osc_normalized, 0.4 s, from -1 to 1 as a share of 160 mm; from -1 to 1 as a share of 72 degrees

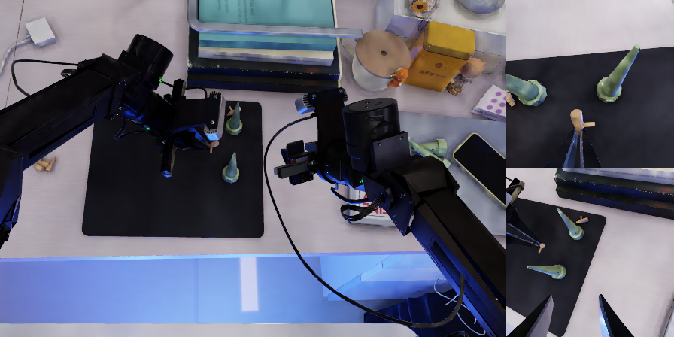R 327 -150 138, 50 39 -77, 37 -90 -22, 40. L 375 -6 43, -7 -67 -74, -100 10 1, 4. Camera 1 4 849, 38 -11 -92, -1 -99 11

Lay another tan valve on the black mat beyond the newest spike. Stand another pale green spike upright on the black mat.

[0.034, -0.348, 0.033, 0.044, 0.141, -0.146, 0.09, -0.025, -0.148, -0.130, 0.008, -0.001, 0.010, 1.00]
